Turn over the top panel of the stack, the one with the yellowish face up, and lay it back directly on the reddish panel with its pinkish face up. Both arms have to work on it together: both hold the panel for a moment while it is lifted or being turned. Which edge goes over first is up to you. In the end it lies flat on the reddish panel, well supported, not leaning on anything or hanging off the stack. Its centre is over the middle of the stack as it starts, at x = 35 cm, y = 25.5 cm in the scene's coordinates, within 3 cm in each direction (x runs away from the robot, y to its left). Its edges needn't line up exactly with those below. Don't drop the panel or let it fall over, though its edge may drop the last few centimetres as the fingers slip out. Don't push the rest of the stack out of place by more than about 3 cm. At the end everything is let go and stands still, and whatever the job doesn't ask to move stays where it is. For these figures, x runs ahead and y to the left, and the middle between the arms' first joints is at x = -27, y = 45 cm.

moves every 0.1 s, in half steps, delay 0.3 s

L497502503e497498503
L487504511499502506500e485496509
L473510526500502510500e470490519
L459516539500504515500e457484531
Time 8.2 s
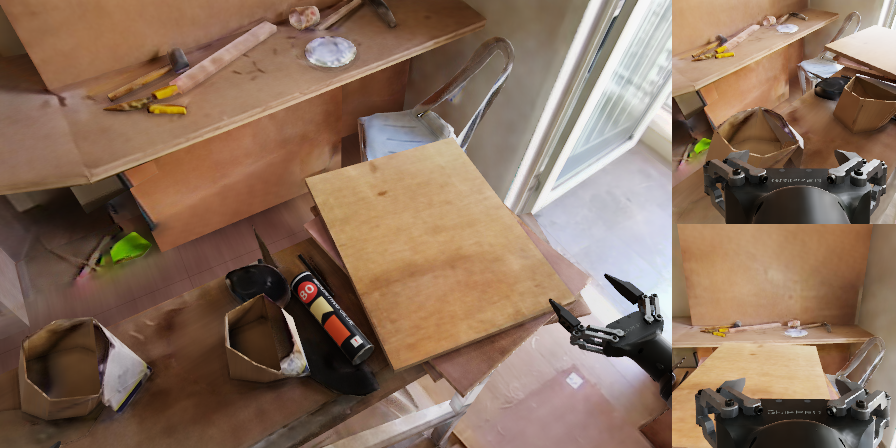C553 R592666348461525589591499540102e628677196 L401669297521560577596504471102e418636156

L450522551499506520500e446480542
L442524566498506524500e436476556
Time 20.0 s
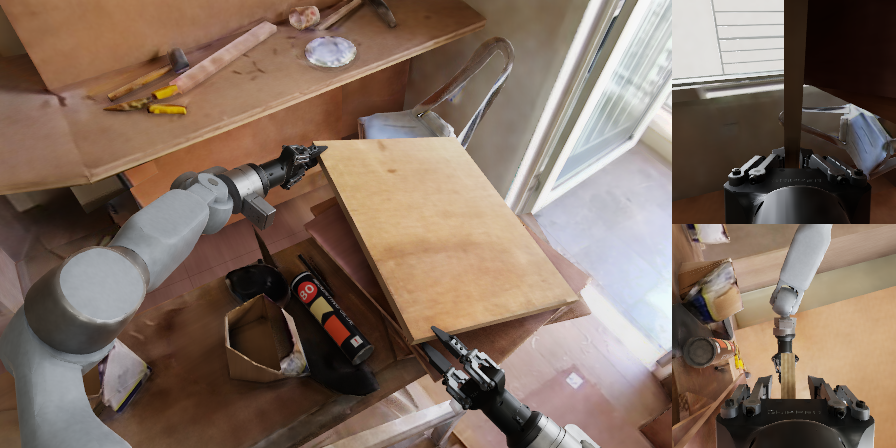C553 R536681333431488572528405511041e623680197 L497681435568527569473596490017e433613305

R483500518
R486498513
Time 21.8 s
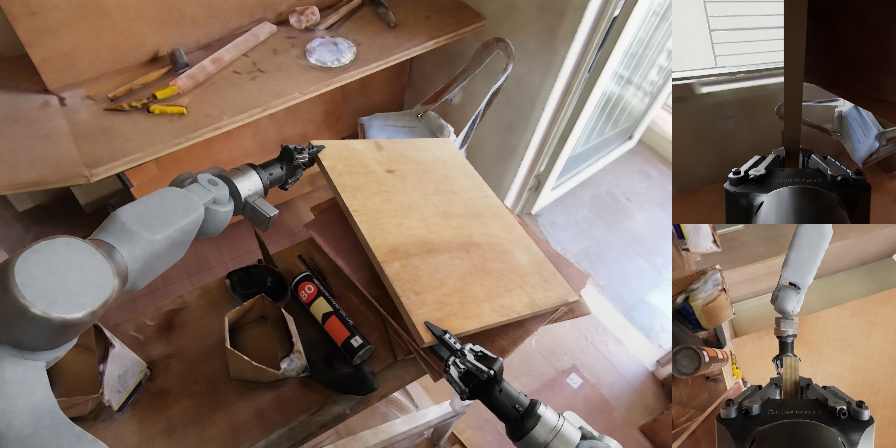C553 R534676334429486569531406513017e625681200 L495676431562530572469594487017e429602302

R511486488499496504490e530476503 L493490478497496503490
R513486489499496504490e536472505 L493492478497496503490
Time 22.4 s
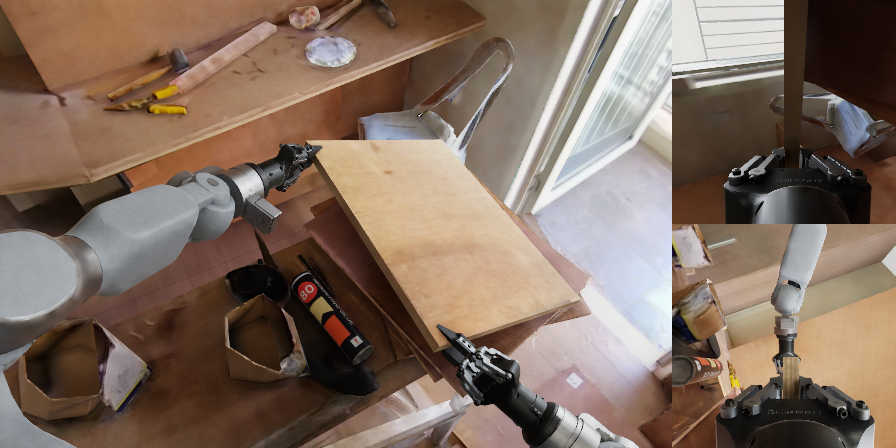C553 R538672331426483566536408517017e632675200 L494671425557535574465592484017e425592297

R513486491497496503490e532468506 L493490478497496505490
R513486491497496503490e535464507 L493490478497496505490
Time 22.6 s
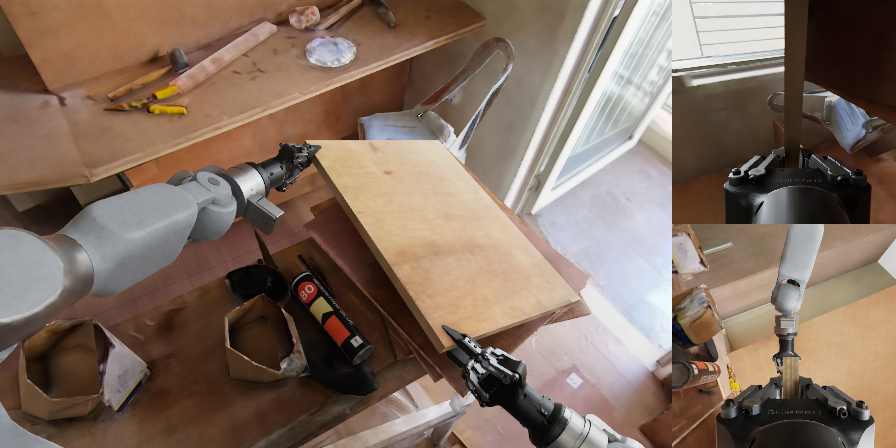C553 R539670330426483565537409518017e633673200 L493669423555536575463591482017e424589295

R515486489497496503490 L491488477497494505490
R515486491 L493488478499494506490
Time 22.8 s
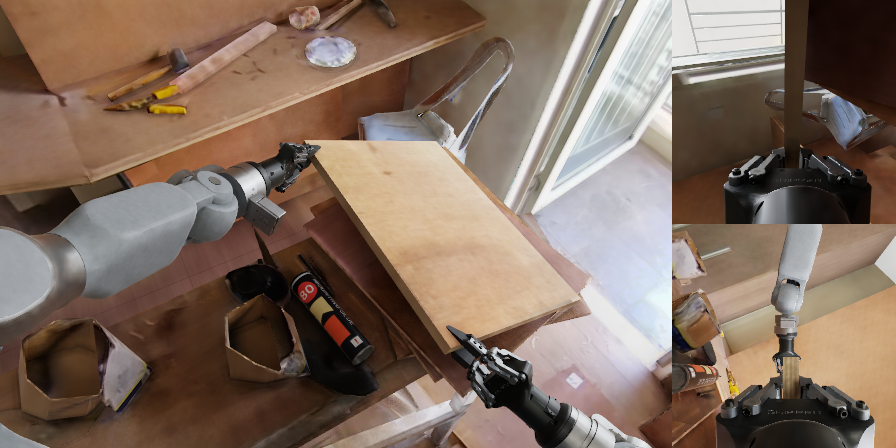C553 R540668329425482564538410519017e635671200 L493667421553538576462590481017e423586294

R515486491497498503490 L493488478499496506490
R517484492497496505490e531462508 L493486478497496505490
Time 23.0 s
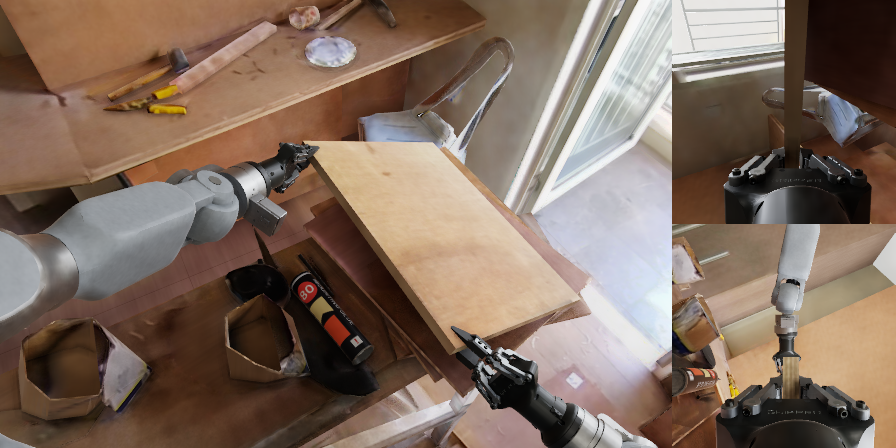C553 R542667328424481563539411521017e639668200 L493666419551540577461590479017e423583292

R514486493e534460513 L493488480497494503490
R514486493497498503490 L493488480497494505490
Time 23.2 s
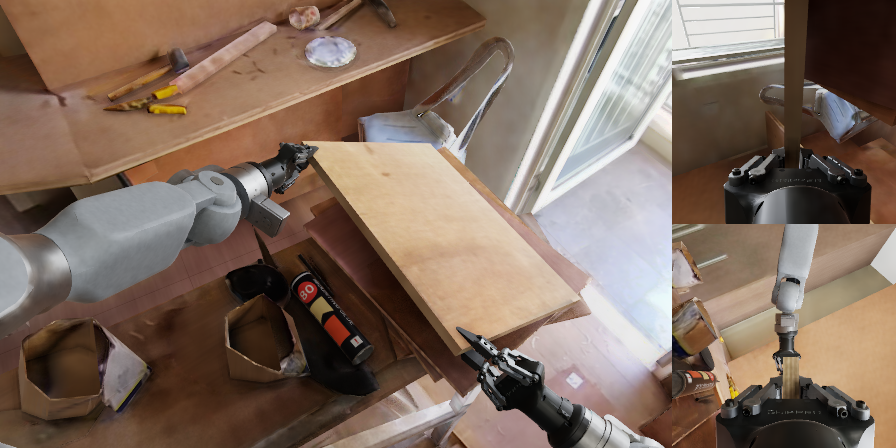C553 R543665327424481562540411522017e640666200 L492664417548541577459589478017e422581290

R516482494495498505490 L491486477497494505490
R516484496495498503490 L493486480497496505490
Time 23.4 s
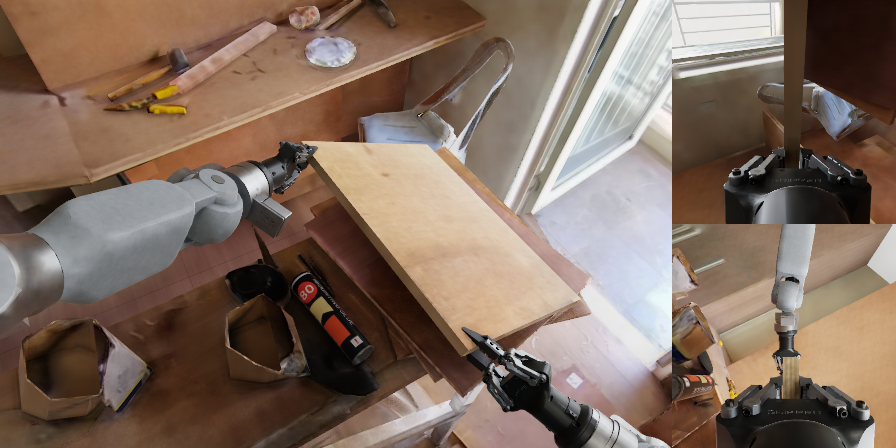C553 R545664326424480562542412524017e643662201 L492662415546543578458588477017e422578289

R516484496497498503490e525462508 L493488480497494505490
R518482494495498505490e527458509 L493484478496494507490
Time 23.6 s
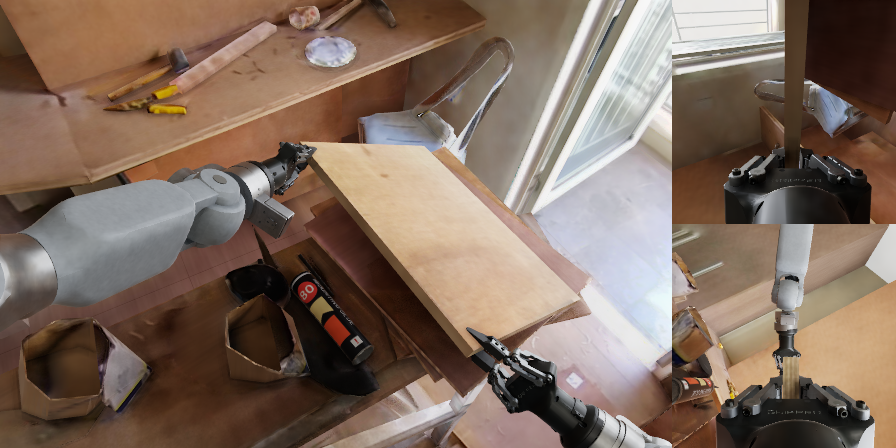C553 R546662325423480561543413526017e645659201 L492661414544544578457587475017e422576287

R517484496495498503490 L495486480497496505490
R517484498495498503490 L495486480497496505490
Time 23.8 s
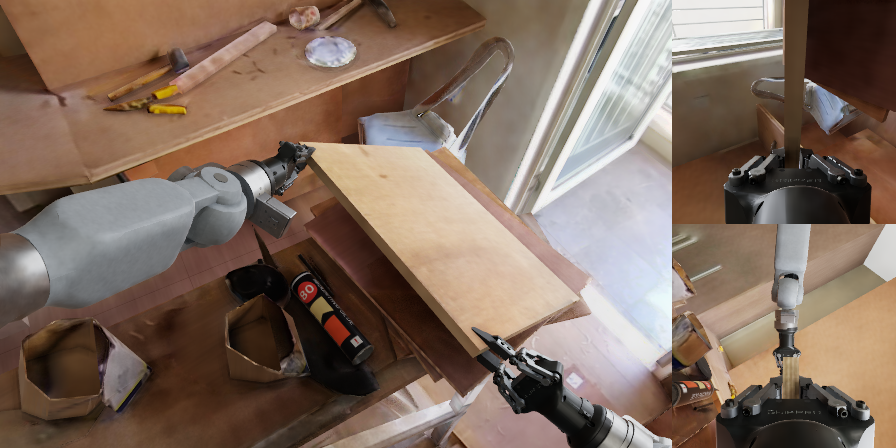C553 R547661324423480561544415528017e647656201 L491659412541546579456586473017e422574285

R519482499495498503490 L493486480496494507490
R517484498495498503490 L494484482496494507490
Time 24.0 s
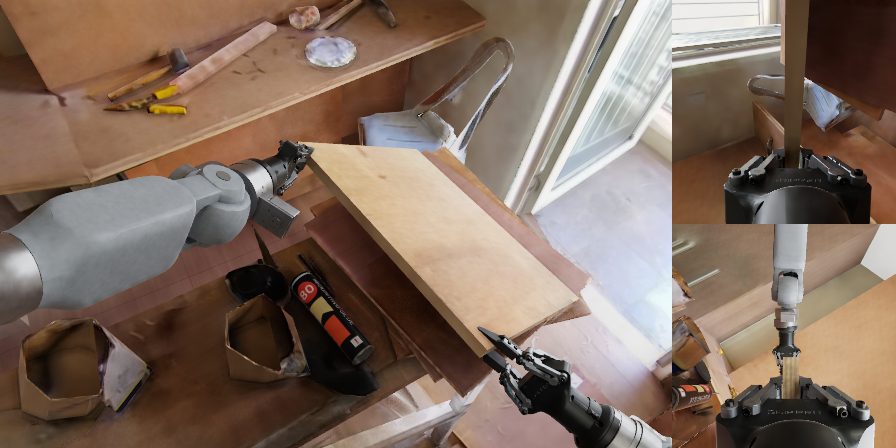C553 R549659324423480560545416530017e650652202 L491657410539548579455585471017e422571284

R517484498495498503490e517462504 L495484480496494507490
R519482499495498503490e517460504 L493482480496494507490
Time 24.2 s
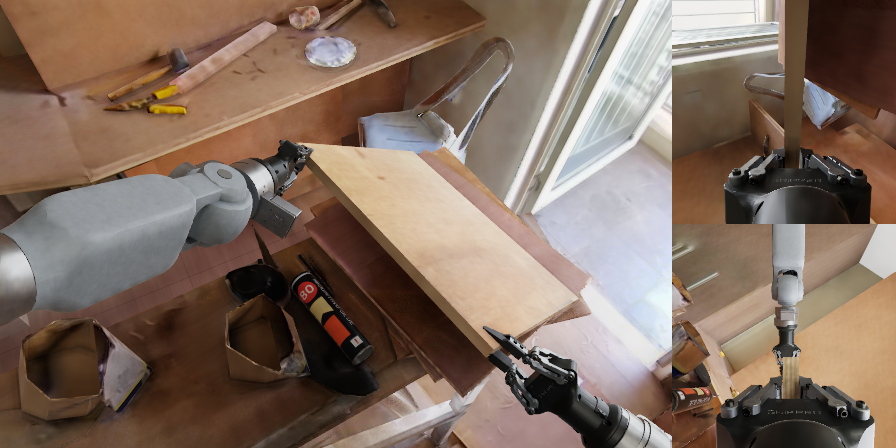C553 R550657323422480560546417532017e651649201 L490656408536550579455583468017e422569282

R516484500495498503490 L494484482497496505490
R518484501493500502490 L496484483497494505490
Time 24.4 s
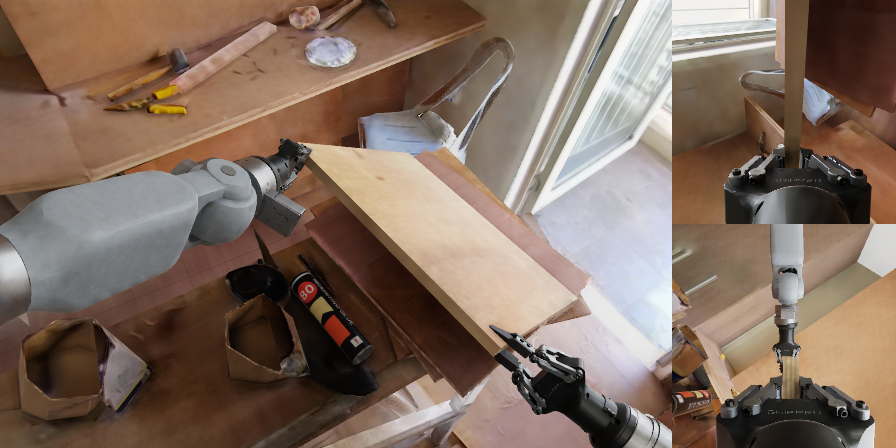C553 R552655323422480559547419534017e652646201 L490654406533552579454582466017e423566280

R520482501493500502490 L495482480496494507490
R518484501495500503490 L496480483496496507490
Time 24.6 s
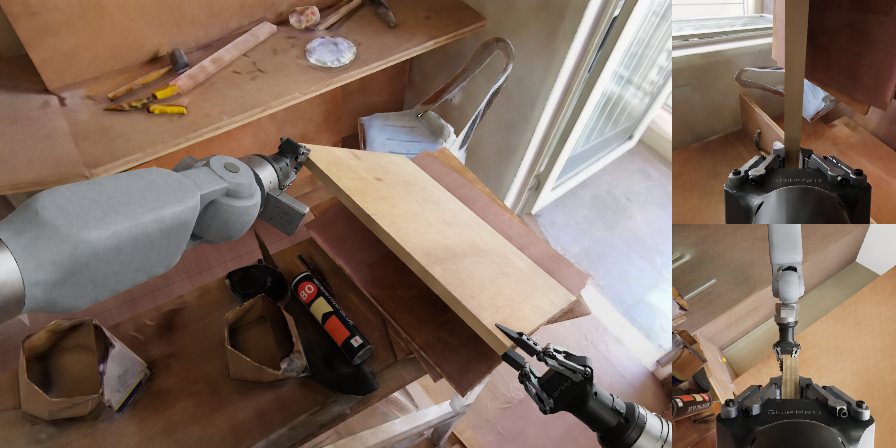C553 R553653322421480559548420537017e653642202 L489652404530554579453580463017e424564279

R516484500493500502490 L494482482496494507490
R518482501491498502490 L495482480496492507490
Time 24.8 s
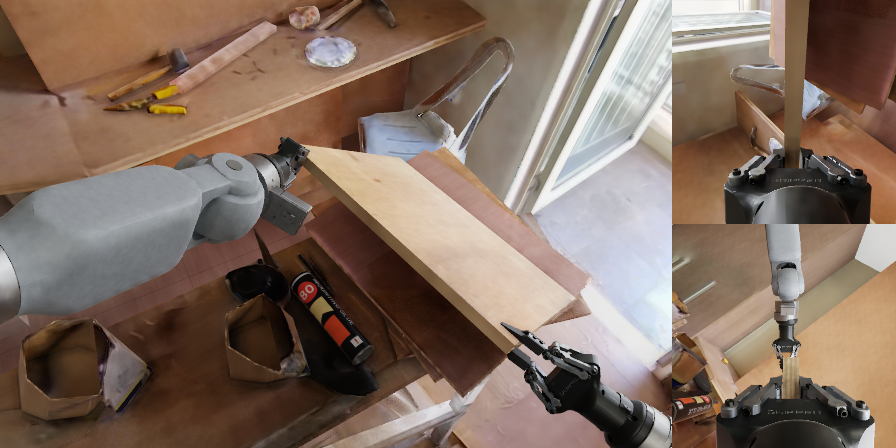C553 R555652322421481559548422539017e654640201 L489651402528556578452579461017e424562277

R516484502494498500490 L494484482497494505490
R516484502494500500490 L494484482496496507490
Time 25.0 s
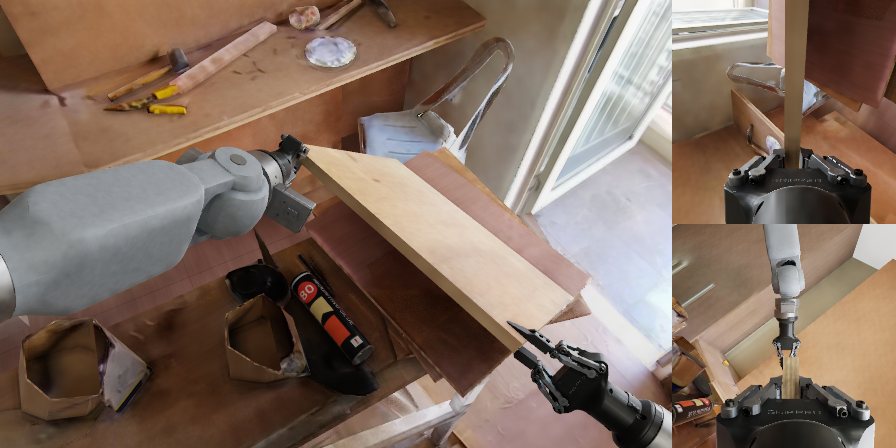C553 R556650322421481559549423542017e654638200 L488649400525558578451577458017e425560275

R518482501491500502490 L495480480496494507490
R516484500493500502490 L498480483496496507490
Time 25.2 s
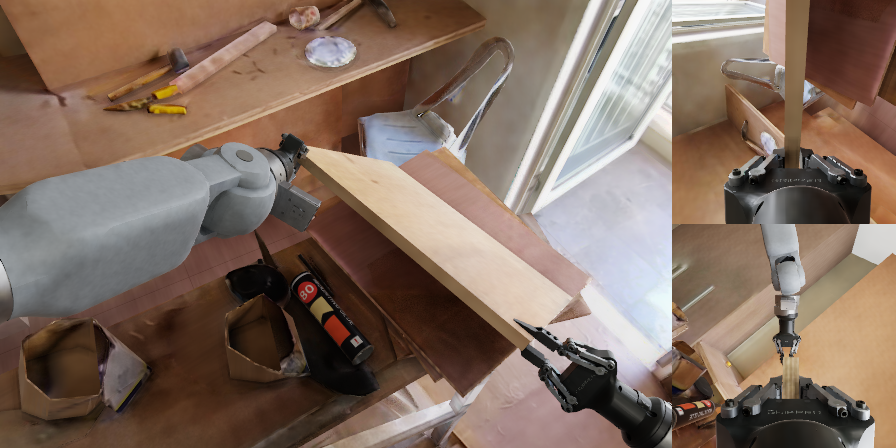C553 R557648322421483558549425545017e654636199 L488647398521560577451575456017e427558274

R516484502493500502490 L496482484494496507490
R518482502491498502490e492500483 L494482482494494507490
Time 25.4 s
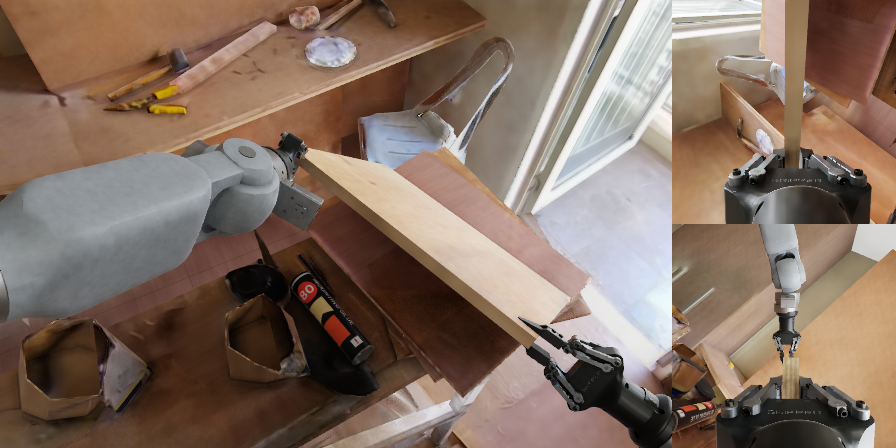C553 R559647322420484558550427547017e654634199 L487646396518562577451573453017e427556272

R516484502492500500490e488506481 L496482484496494507490
R516484504492500500490 L494480484496494507490
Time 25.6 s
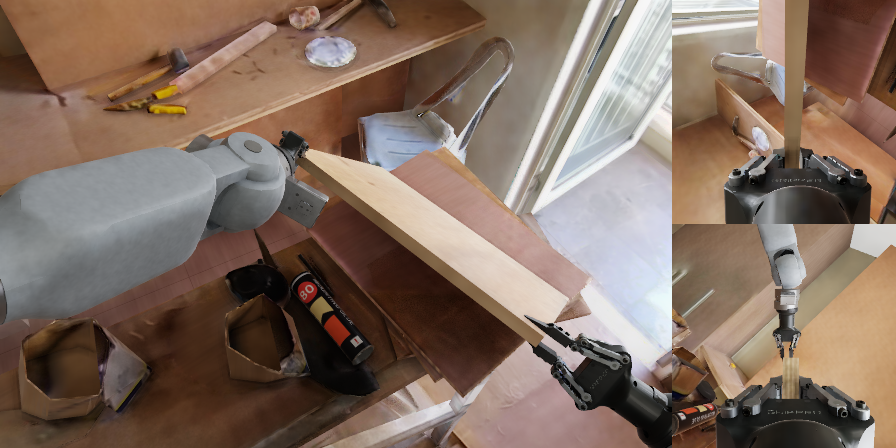C553 R560645321420485558550429550017e654632198 L487644394516563576450571451017e429554271

R515482506489500501490 L492480483494494507490
R513484505492500500490 L493482486494494507490
